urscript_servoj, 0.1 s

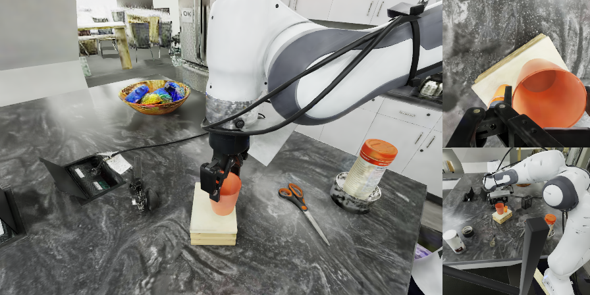R joints 13 11 16 -103 -4 114 28, 549 277 160, 0 -1 -100, 0 100 -1, 75. Camera 387 567 496, 43 -70 -57, -84 -55 4
servoj([0.2182, 0.1928, 0.2711, -1.7925, -0.0611, 1.9862, 0.4964])
rq_move(37)

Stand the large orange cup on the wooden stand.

servoj([0.2285, 0.2449, 0.2721, -1.7249, -0.0756, 1.9636, 0.5090])
rq_move(152)
